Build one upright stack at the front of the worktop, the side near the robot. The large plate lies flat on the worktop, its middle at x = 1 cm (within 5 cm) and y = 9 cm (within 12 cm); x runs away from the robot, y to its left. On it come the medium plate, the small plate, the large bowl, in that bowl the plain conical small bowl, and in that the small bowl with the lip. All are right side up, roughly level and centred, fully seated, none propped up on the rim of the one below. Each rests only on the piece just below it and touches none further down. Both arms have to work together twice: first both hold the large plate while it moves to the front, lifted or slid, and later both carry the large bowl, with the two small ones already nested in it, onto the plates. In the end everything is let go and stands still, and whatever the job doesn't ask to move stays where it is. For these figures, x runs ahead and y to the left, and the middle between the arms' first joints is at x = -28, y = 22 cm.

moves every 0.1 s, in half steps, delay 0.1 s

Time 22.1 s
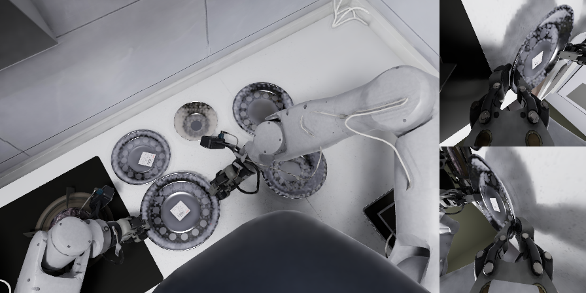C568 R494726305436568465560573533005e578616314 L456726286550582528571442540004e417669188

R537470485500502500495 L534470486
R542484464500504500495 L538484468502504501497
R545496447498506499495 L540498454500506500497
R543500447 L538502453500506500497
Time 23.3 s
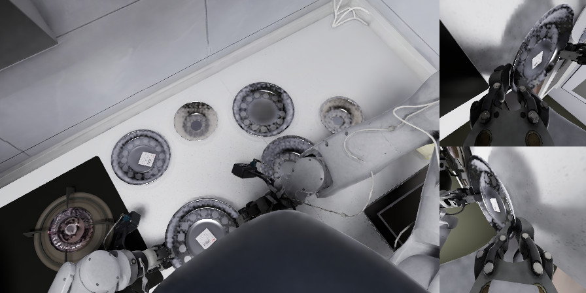C568 R512725285434568469562573529005e594614312 L472726268552581525574442534004e417670175

R505516493 L502518496
R504514495 L501516498
R502514496 L500516500
R502516496 L500516500
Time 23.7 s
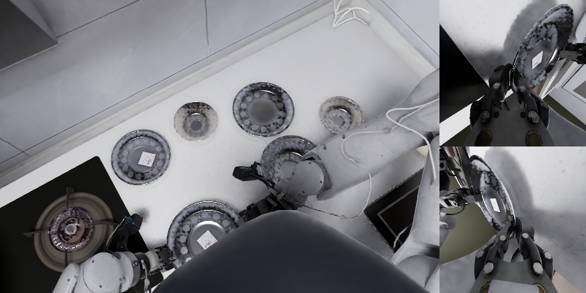C568 R512728285434568469562573529005e593616312 L473729268552581525574442534004e418670175

R502516496 L500516500
R502516496 L500516500
R502510496 L500512500
R503506497 L500506500
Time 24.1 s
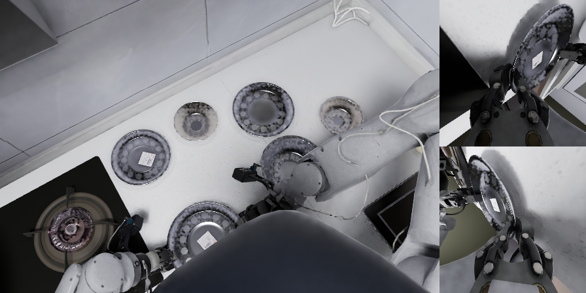C568 R512731285434568469562573528005e591618313 L473731267552582525574442534004e418671175

hold
hold
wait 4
R501498498500500500518 L497500501500502500517
R503498499500500500518 L497498501500502500517
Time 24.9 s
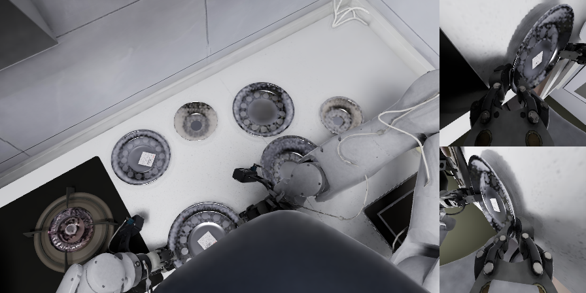C568 R512731285434568469562573529007e591619313 L473732267552582525574442535005e418671175

R502498501500502500513 L502494501500502500513
R500498504
L503498497
hold
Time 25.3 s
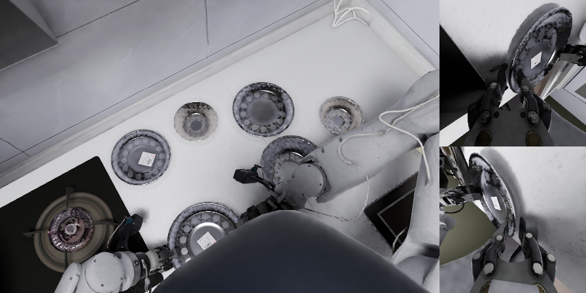C568 R512731284433568469562573528021e592618313 L472732268552582524574443534019e418671175

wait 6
R507494503 L496496498
R516488509 L493494497
R521482511 L492492499
R523478512 L492490499
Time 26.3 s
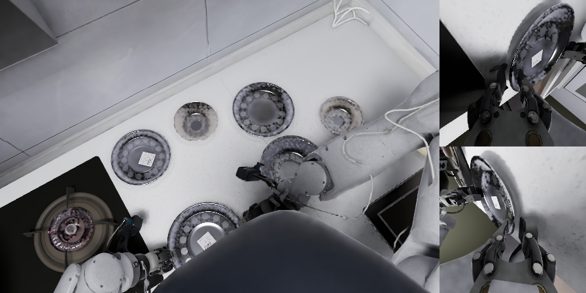C568 R515730286434568469562573528021e594617312 L472731267552582524575443534019e418670175

R513462525501506498500 L492488499
R502448540502512496500 L492488499
R495458533503510499500 L496492500
R490466539501514498500e526482485 L495492502
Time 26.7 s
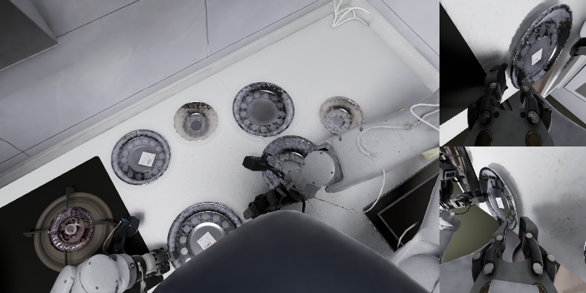C568 R517722291433570473565572525021e600611309 L470730266552582524575443534019e417669174

R485466550500520496500e526484485 L494488499
R484472537500514500500 L494490499
R484480537501514498500 L493488501
R484486552500520496500 L492486499
